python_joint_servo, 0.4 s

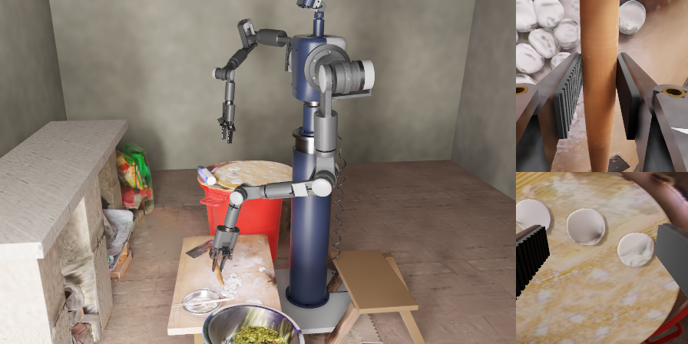R joints 4 37 -25 -109 81 64 40, 357 -415 433, 9 3 -100, 33 -95 0, 72. L joints -85 -98 116 -77 10 61 -127, 431 239 91, 25 -12 -96, 96 18 22, 23. Camera 439 1839 1084, -10 -93 -34, -99 11 0
right.servo_j([0.064, 0.652, -0.444, -1.910, 1.409, 1.116, 0.693])
right.gripper.move(0.072)
left.servo_j([-1.488, -1.711, 2.021, -1.346, 0.175, 1.056, -2.225])
left.gripper.move(0.023)

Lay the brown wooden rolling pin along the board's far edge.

right.gripper.move(0.075)
left.servo_j([-1.738, -1.745, 2.076, -0.921, 0.157, 0.793, -2.158])
left.gripper.move(0.019)
